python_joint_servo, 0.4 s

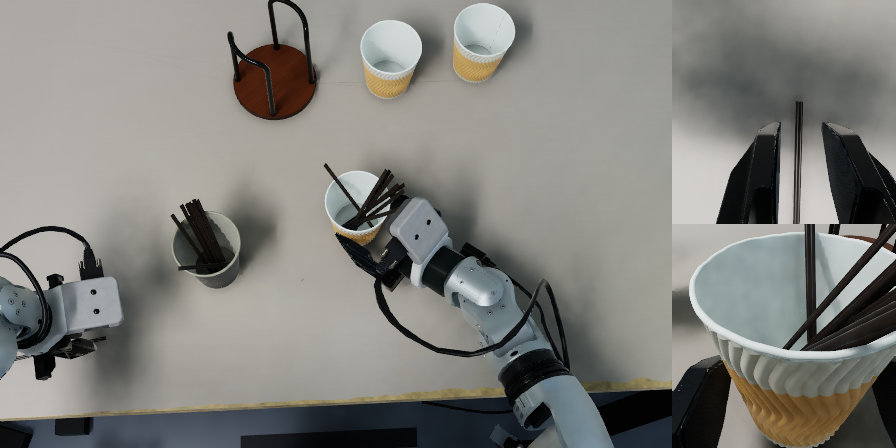R joints -41 -39 46 29 45 -7 26, 379 -44 39, 60 76 -26, 79 -62 0, 62. L joints -52 83 -65 3 -26 16 -57, 243 256 26, 5 -27 -96, -97 -25 2, 21. Camera 65 -18 939, 32 0 -95, 1 -100 0
right.servo_j([-0.716, -0.678, 0.801, 0.512, 0.781, -0.119, 0.463])
right.gripper.move(0.062)
left.servo_j([-0.907, 1.456, -1.126, 0.053, -0.448, 0.282, -0.994])
left.gripper.move(0.021)

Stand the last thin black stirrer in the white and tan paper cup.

right.gripper.move(0.059)
left.servo_j([-0.885, 1.408, -1.141, 0.106, -0.426, 0.249, -0.967])
